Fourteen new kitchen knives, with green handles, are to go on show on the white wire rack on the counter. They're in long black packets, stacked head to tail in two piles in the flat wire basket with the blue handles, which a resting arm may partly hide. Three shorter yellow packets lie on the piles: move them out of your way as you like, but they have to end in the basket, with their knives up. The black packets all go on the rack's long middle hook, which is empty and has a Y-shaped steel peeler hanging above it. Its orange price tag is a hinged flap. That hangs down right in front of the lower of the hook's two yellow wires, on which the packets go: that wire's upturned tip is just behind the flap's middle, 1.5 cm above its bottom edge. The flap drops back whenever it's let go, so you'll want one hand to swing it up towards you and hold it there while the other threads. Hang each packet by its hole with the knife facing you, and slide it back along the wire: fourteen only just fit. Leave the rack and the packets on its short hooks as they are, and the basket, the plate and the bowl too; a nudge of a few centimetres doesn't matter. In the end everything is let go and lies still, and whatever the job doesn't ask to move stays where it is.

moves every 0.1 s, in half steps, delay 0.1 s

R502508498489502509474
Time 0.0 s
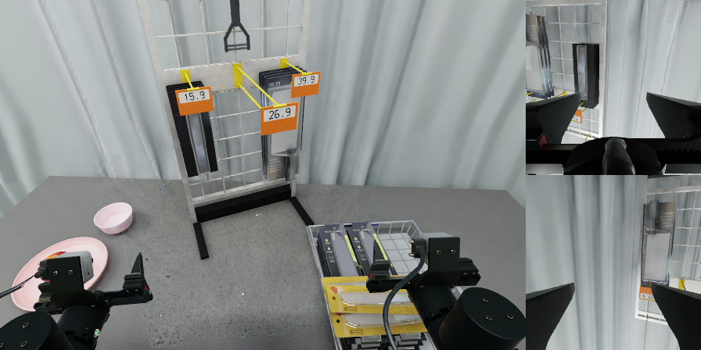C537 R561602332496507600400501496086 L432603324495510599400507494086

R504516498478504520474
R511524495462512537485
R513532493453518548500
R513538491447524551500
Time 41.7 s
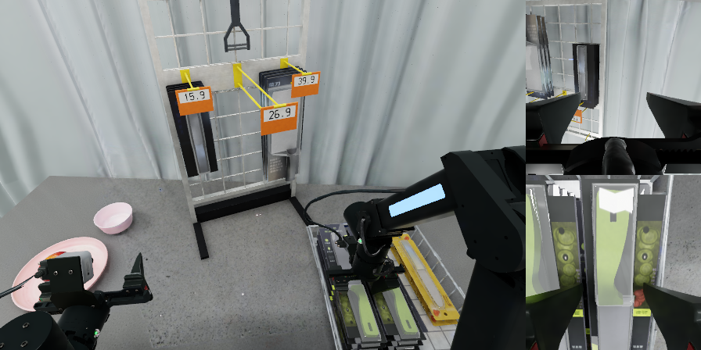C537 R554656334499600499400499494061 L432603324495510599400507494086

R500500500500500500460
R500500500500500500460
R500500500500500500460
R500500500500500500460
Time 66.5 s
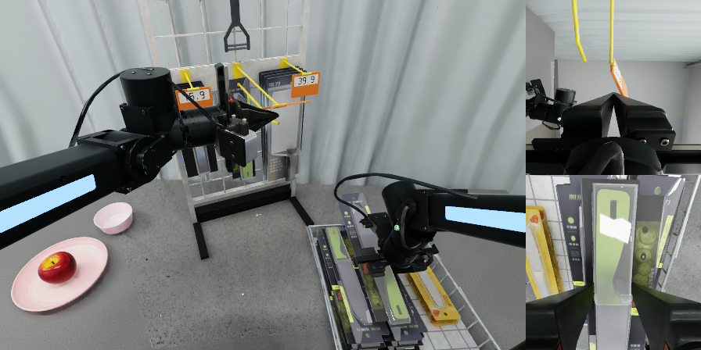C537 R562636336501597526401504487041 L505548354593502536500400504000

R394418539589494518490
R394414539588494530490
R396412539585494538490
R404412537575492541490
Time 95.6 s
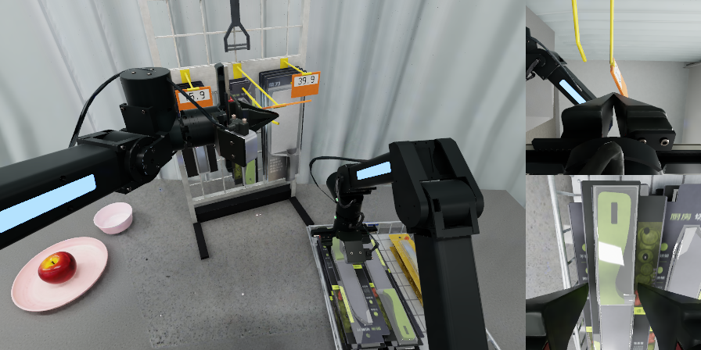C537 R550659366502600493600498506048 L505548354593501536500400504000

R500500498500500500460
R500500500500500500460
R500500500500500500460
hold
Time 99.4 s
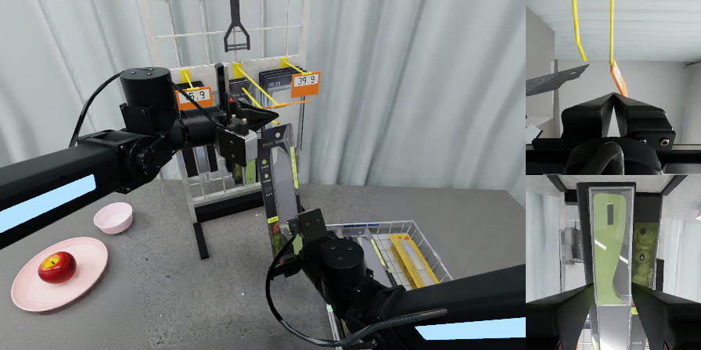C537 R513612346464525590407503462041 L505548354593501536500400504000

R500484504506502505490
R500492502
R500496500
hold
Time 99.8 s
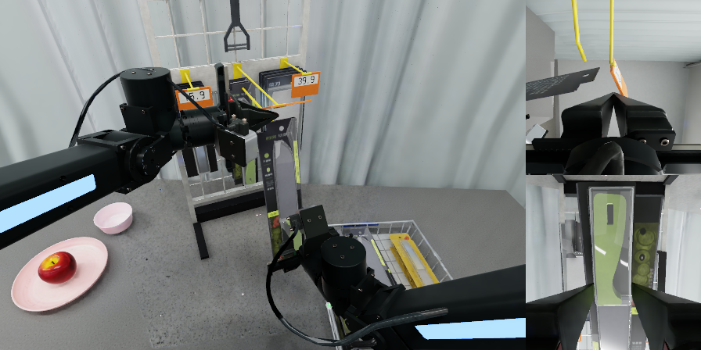C537 R513610347464522591407501463041 L505548354593501536500400504000

hold
R499500508
R499500516
R494498522
R490498519
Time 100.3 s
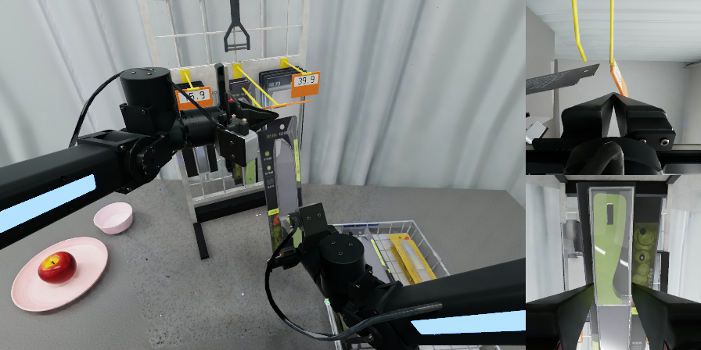C537 R513610349466522591407501464041 L505548354593501536500400504000

R490500519
R490504519
R490504519
R490504517
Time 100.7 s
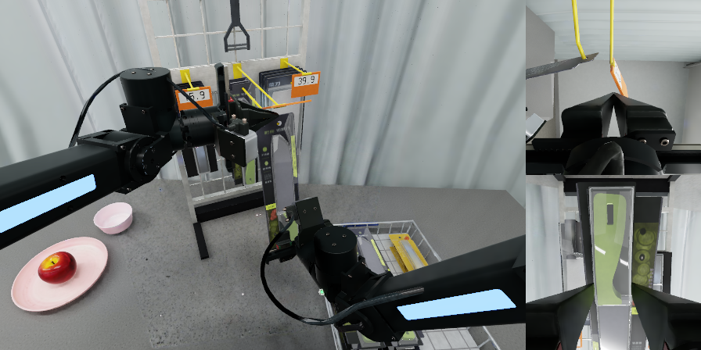C537 R512610353466522591407501465041 L505548354593501536500400504000

R490506517
R490506519
R490504519
R490502519
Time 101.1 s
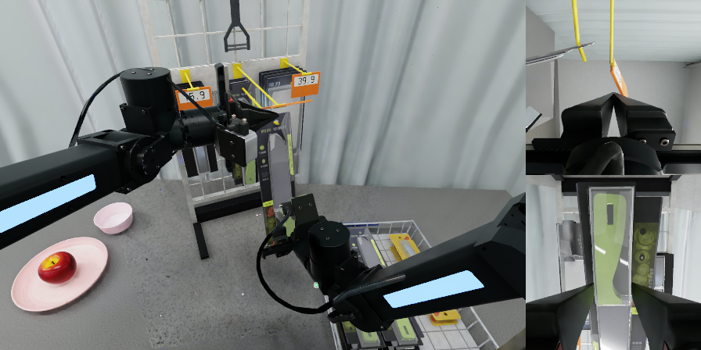C537 R510611356465522591407501464041 L505548354593501536500400504000

R493500511
R498500504
hold
hold
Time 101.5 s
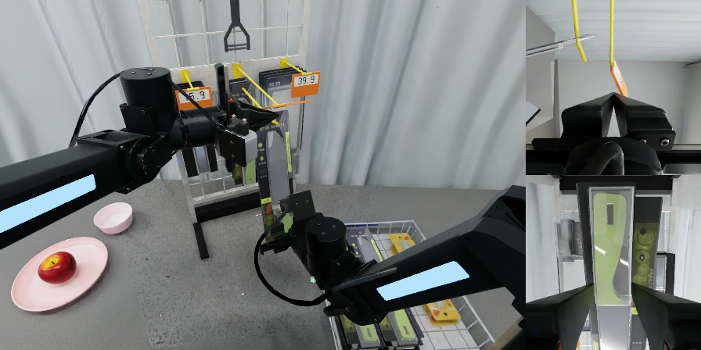C537 R509611358465522591407500464041 L505548354593501536500400504000

R490502517
R483504535502498500490
R472506568506498503490
R464504591508498503490
R458500603510498503490
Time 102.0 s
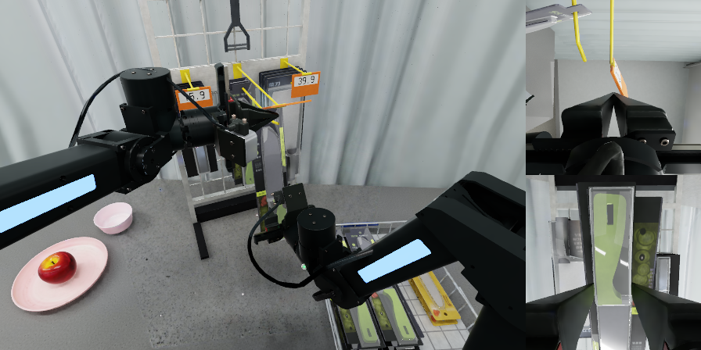C537 R506612368465520592407500464041 L505548354593501536500400504000

R458500603510498503490
R459504601508498503490
R458504603508498501490
R460506603506498501490
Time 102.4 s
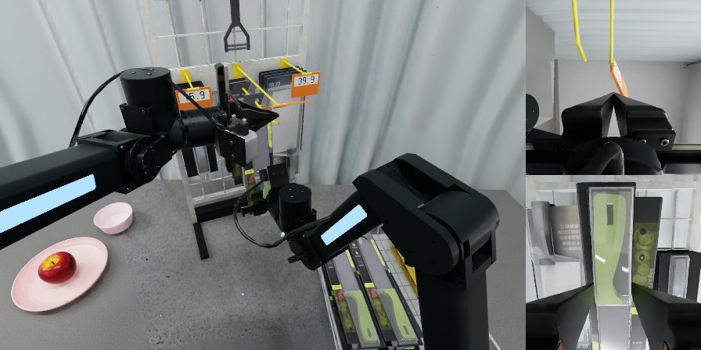C537 R498612389465513593407500464041 L505548354593501536500400504000

R460508603506498501490
R466510581506498501490
R474512562
R485512531
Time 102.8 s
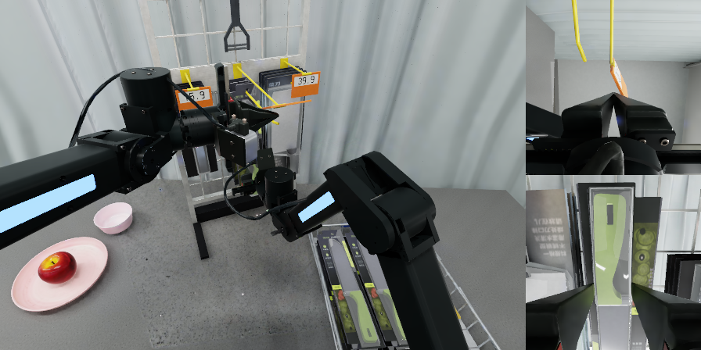C537 R491612407465507593407500464041 L505548354593501536500400504000

R495512510
R498512500
R498510500
R498510500
R498512500
R498510500
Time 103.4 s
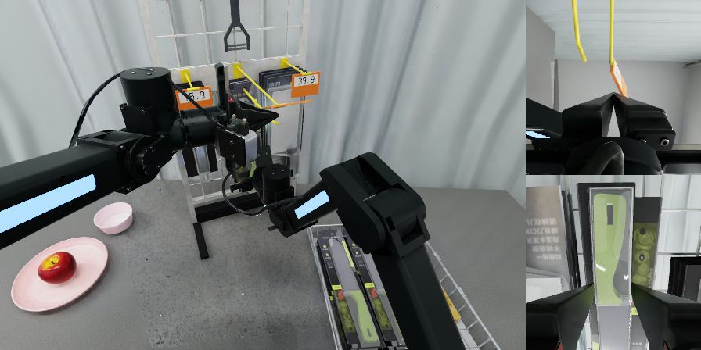C537 R490613409464507593407500464041 L505548354593501536500400504000

R500506500
hold
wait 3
R498500500500498500528
R498500500500498500528
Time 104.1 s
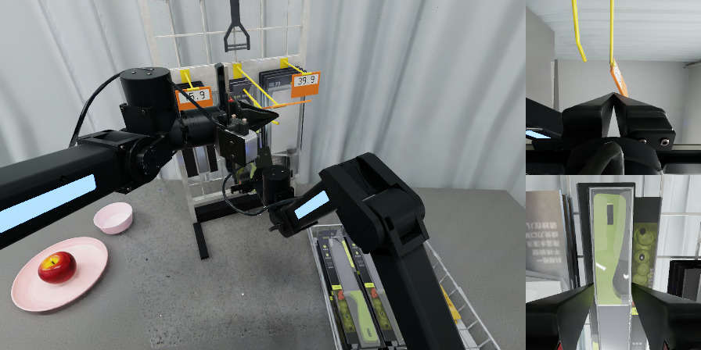C537 R490614409464508593407501464042 L505548354593501536500400504000

R500500500500500500524
R502504500500500500506
R502506500
R502506500
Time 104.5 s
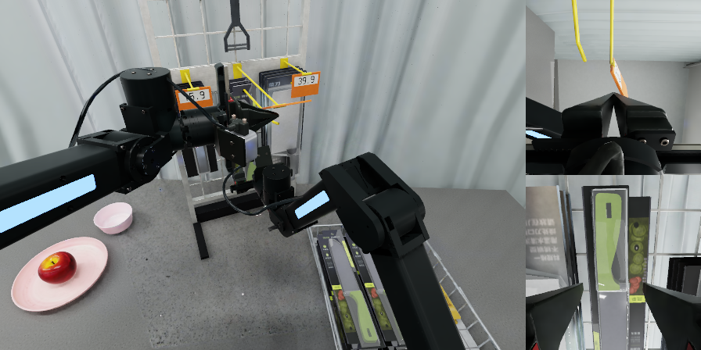C537 R490613409463507593407500463067 L505548354593501536500400504000

R500506498
R508504477
R516502455
R530492418498500500500
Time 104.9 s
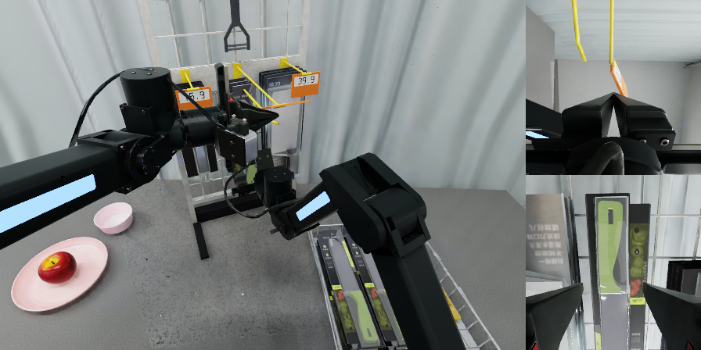C537 R491615407463509593407501463067 L505548354593501536500400504000

R542482391
R559498387489504493500
R568514396473508487500
R578534411458512480500
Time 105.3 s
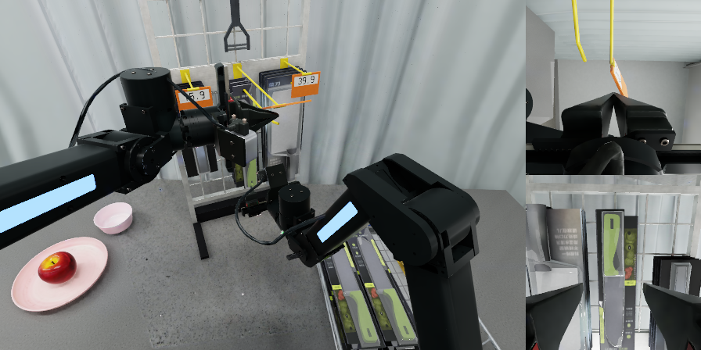C537 R500614387464515592407502463067 L505548354593501536500400504000

R582552421446512477500
R585566425440512476500
R585568423438514478500
R584568417434514480500
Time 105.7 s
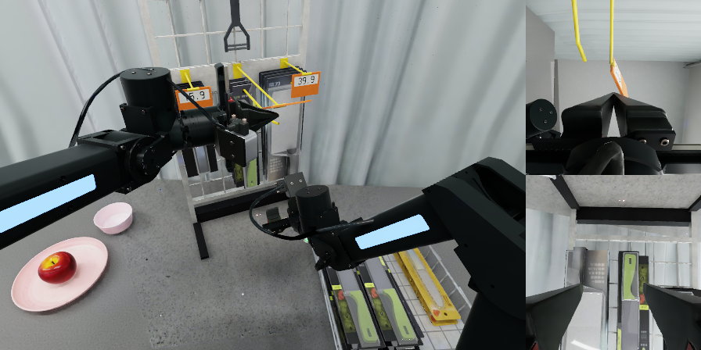C537 R515622373475548584405504469067 L505548354593501536500400504000

R586568414431514482500
R591566410427516485500
R591562408427518487500
R591562404425520489500
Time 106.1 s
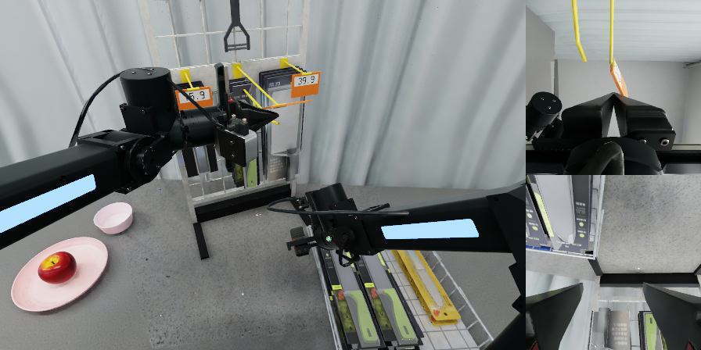C537 R531634357489581557403503476067 L505548354593501536500400504000

R591560402424520491500
R589566404424520495500
R583568407428520497500
R550572440454512500500
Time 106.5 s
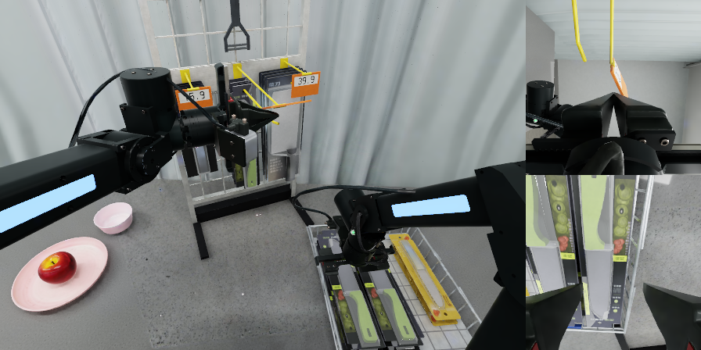C537 R549647340499599514400500490067 L505548354593501536500400504000

R521572470480504500500
R501544494
R500514500
hold
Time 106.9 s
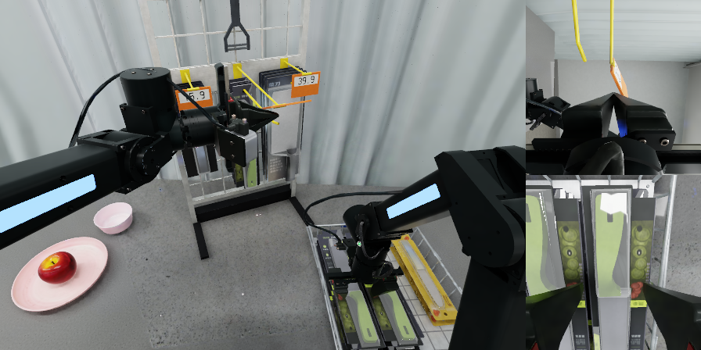C537 R554658334499600499400499494067 L505548354593501536500400504000

hold
hold
hold
hold
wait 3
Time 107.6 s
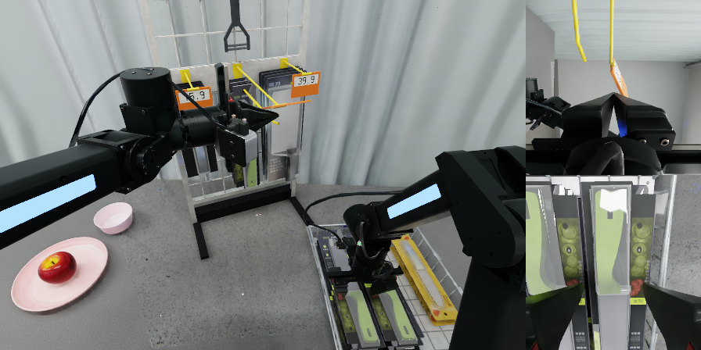C537 R553658335499600500400499494067 L505548354593501536500400504000

hold
R500506498
R500512498
R500512500
R500512502
R500516502500498500500
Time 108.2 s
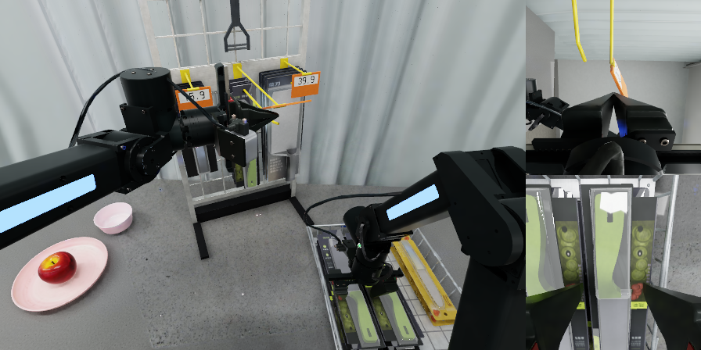C537 R554659334499600499400499494067 L505548354593501536500400504000

R500512502
R498512502
R498514502
R500512500
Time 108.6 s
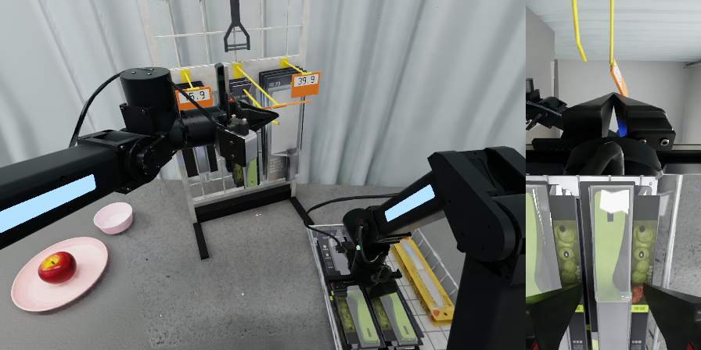C537 R554661334499600499400499493067 L505548354593501536500400504000

R500506500
R498504502
hold
hold
hold
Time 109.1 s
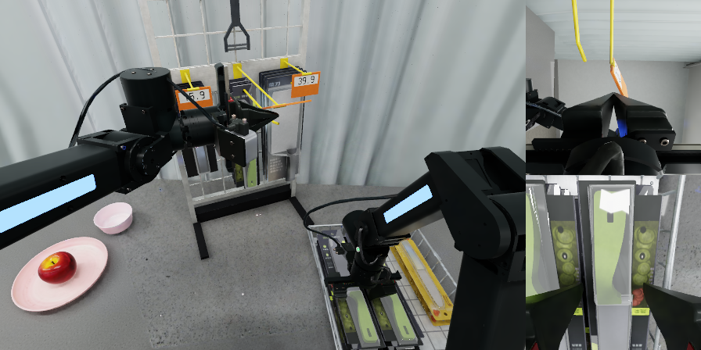C537 R554662334499600499400499493067 L505548354593501536500400504000

R500502500500500500460
R500500500500500500460
R500500500500500500460
R500500500500500500460
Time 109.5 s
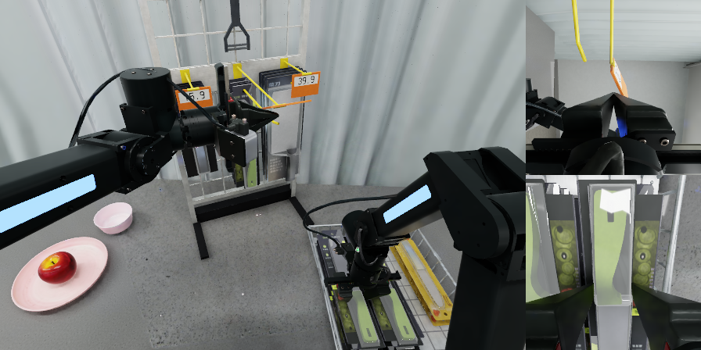C537 R553662334499600499400499493042 L505548354593501536500400504000

R500500500500500500460
R500500500500500500460
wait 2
R500474500
R500450500
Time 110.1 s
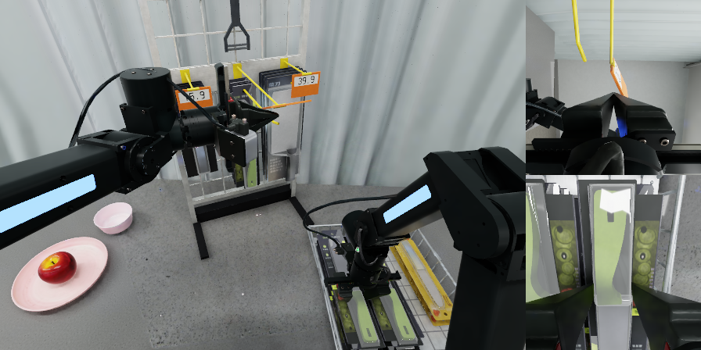C537 R553662334499600499400499493042 L505548354593501536500400504000

R485412507518496500490
R470388515538494501490
R454390520560492505490
R448406521572492507490
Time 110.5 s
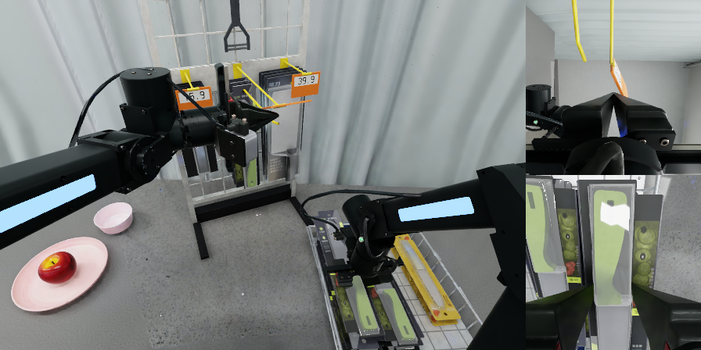C537 R549646335497599515401499488042 L505548354593501536500400504000

R441412529579494513490
R438406539586496522490
R438404541586496530490
R436400540583496534490
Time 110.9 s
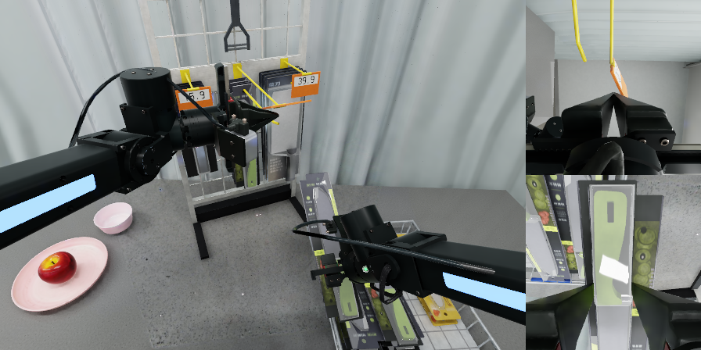C537 R538631337485581557402496480042 L505548354593501536500400504000

R438400541577496535490
R440402539571496535490
R434414536564494526490
R429422534559492515490
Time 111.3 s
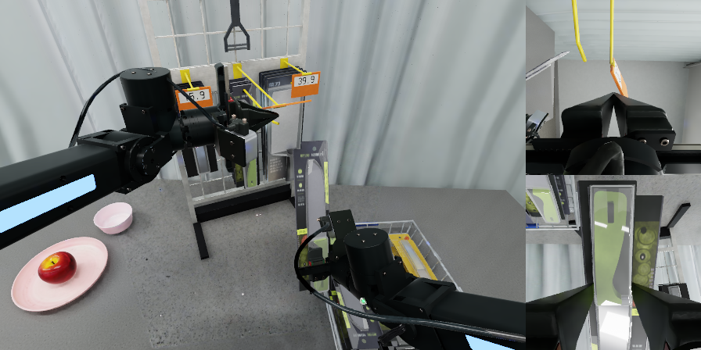C537 R526619342469547583405488471042 L505548354593501536500400504000

R429438532550492501490
R435450530543494488490
R462460523529498491490
R487462515518502500490
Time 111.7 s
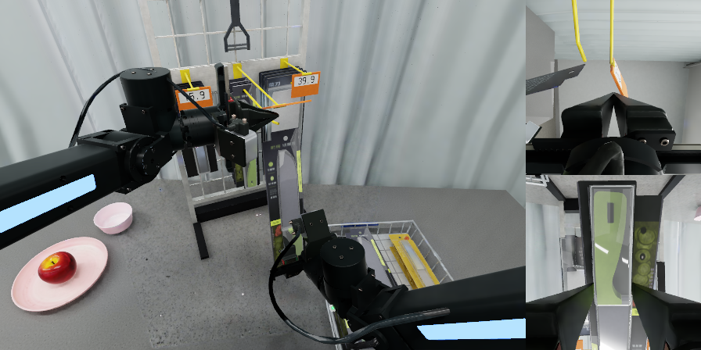C537 R513614346463528589408499462042 L505548354593501536500400504000

R501470510510504505490
R499476508508504505490
R499478508508504505490
R499478508508504505490
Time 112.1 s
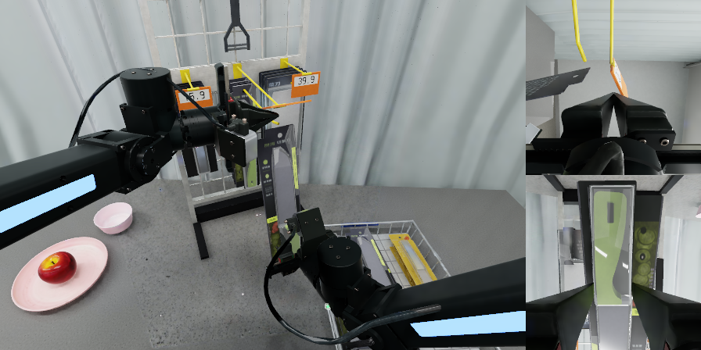C537 R512612347464525590407501462042 L505548354593501536500400504000

R499482506506502505490
R500490502
R500494500
R500496500
